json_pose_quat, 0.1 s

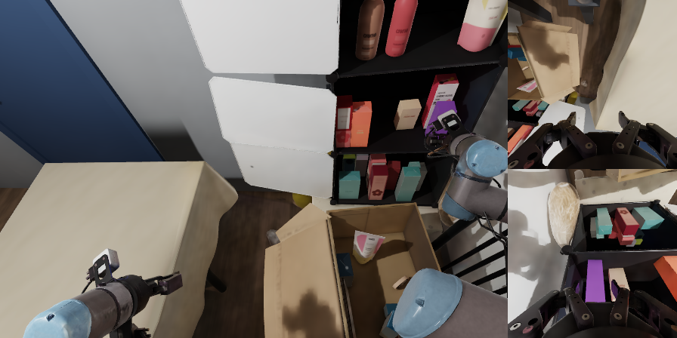R 803 -501 435, 77 -16 -62, 21 98 0, 68. L 377 316 590, 51 1 -86, -3 100 -1, 88. Camera 160 -42 1254, 59 15 -79, -1 -98 -20
{"right": {"position": [0.803, -0.501, 0.435], "rotation": [0.435, 0.094, 0.894, -0.046], "gripper": 0.068}, "left": {"position": [0.377, 0.316, 0.590], "rotation": [0.264, -0.018, 0.964, -0.001], "gripper": 0.088}}

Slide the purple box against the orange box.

{"right": {"position": [0.838, -0.508, 0.397], "rotation": [0.435, 0.092, 0.894, -0.044], "gripper": 0.072}}
